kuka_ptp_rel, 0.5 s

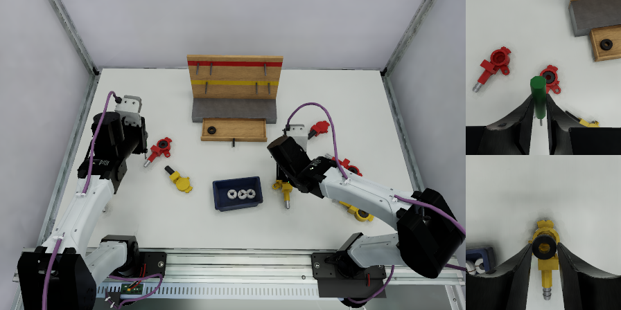R joints 43 76 44 -23 28 33, 266 -144 89, 69 -1 -72, 0 -100 1, 30. L joints -2 58 39 -9 6 3, 330 279 175, 88 -13 -47, -15 -99 -1, 15. Camera -174 16 938, 50 0 -87, 1 -100 0

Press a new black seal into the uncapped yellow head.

R: PTP_REL {A1 0.05, A2 0.53, A3 -2.23, A4 2.72, A5 0.02, A6 0.05}
R: GRIP(0.0)
L: GRIP(0.0)
